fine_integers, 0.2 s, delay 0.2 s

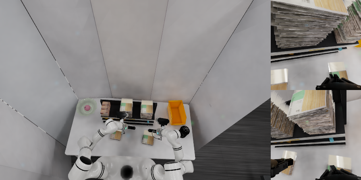R 348 -155 162, 36 38 -85, 7 -92 -38, 0. L 363 -11 159, 27 -45 -85, -24 -89 39, 0. Camera -99 -35 1416, 56 2 -83, 5 -100 1
34782,-15549,16232,-26883,20,-5236,0,36309,-1146,15869,26556,-2469,4439,0

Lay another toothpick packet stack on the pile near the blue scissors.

30799,-21129,6745,-26884,826,-5241,0,32880,-6819,6552,26410,-2797,4309,0
